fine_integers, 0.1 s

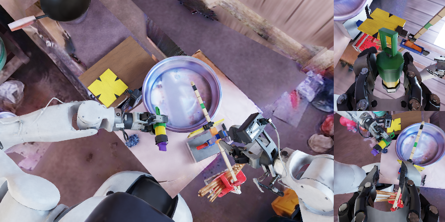R 399 -92 453, 4 83 -56, 94 -22 -26, 40. L 376 99 257, 48 -80 -35, 41 -15 90, 44. Camera 236 -1 1176, 19 12 -97, 51 -86 0
39910,-9194,45320,-18654,-12765,-7235,3968,37563,9937,25688,17743,7740,1735,4395

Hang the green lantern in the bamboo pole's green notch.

39912,-9205,45215,-18661,-12773,-7228,4022,38284,10451,25982,18076,6284,2961,0
